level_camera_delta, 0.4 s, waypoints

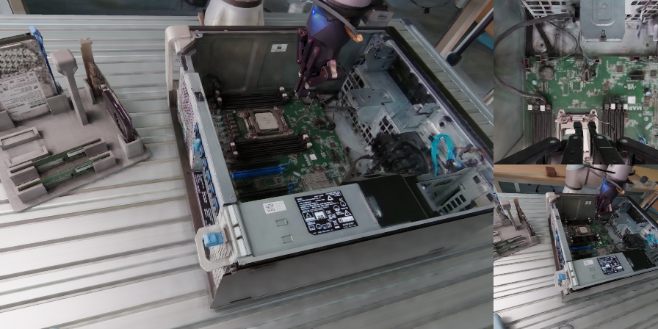R 175 377 461, 0 100 1, 27 0 -96, 7. Camera 497, 15 80 58, 98 -18 0

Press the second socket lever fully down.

R540498483500500500493
